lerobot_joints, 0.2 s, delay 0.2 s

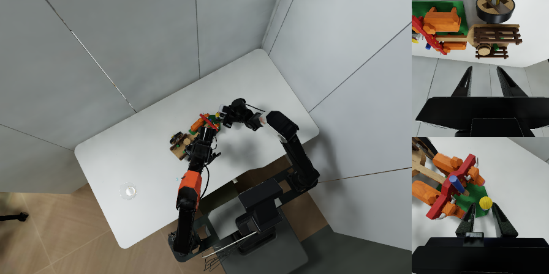R joints 18 132 -64 -28 20 -21, 470 -107 52, 52 56 -64, 73 -68 0, 31. L joints -42 125 -110 54 28 125, 385 88 178, 48 15 -87, -31 95 -1, 49. Camera 119 148 1462, 20 -10 -98, -46 -89 0
{"right_j1.pos": 18.1, "right_j2.pos": 131.9, "right_j3.pos": -64.3, "right_j4.pos": -27.9, "right_j5.pos": 20.4, "right_j6.pos": -21.3, "right_grip.pos": 33, "left_j1.pos": -41.6, "left_j2.pos": 124.9, "left_j3.pos": -109.5, "left_j4.pos": 53.8, "left_j5.pos": 28.1, "left_j6.pos": 125.1, "left_grip.pos": 52}

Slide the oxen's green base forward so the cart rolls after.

{"right_j1.pos": 18.1, "right_j2.pos": 132.9, "right_j3.pos": -65.2, "right_j4.pos": -28.1, "right_j5.pos": 20.7, "right_j6.pos": -21.2, "right_grip.pos": 0, "left_j1.pos": -41.6, "left_j2.pos": 124.9, "left_j3.pos": -109.5, "left_j4.pos": 53.8, "left_j5.pos": 28.1, "left_j6.pos": 125.1, "left_grip.pos": 53}
